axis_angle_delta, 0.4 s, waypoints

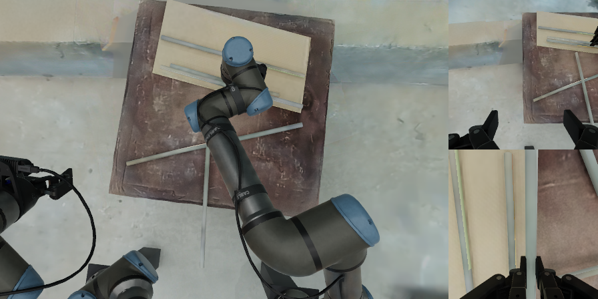R 718 -29 89, 0 2 -100, -98 17 0, 15. L 376 357 422, 47 -3 -88, -2 -100 3, 88. Camera 366 -53 1231, 12 2 -99, 11 -99 -1

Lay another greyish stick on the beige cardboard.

right position: 8.8 2.2 -4.2; rotation: -0.97 0.22 -0.07 1.3; gripper: 0.0
